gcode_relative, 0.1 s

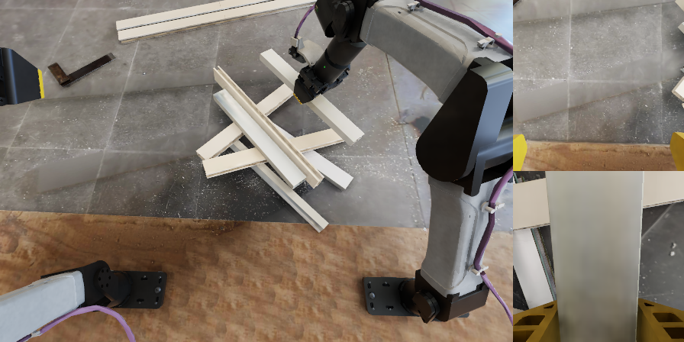R 462 -109 101, 10 26 -96, 62 -77 -14, 40. L 272 358 343, 48 1 -88, 1 -100 -1, 93. Camera 67 6 578, 36 2 -93, 2 -100 -2

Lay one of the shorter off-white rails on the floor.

T1 G91 G1 X-10.3 Y-17.4 Z-6.0 A-0.6 B0.2 C-2.1 S24.1
